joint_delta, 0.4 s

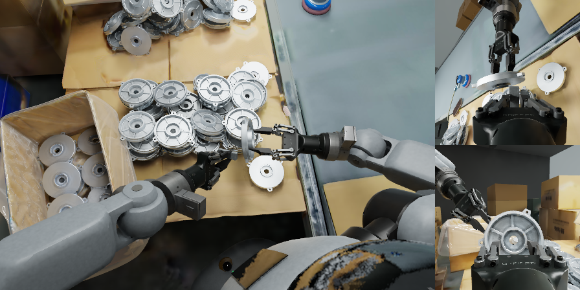R joints 55 -32 -132 117 49 27 -34, 327 -209 241, 66 75 -1, 75 -66 0, 49. L joints 140 51 -84 -127 -27 9 4, 322 -129 253, 13 -81 -57, -54 43 -72, 19. Camera 116 54 983, 31 -22 -92, -58 -82 0

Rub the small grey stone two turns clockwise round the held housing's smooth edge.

R490499514492507504486456 L499493506505506491503481
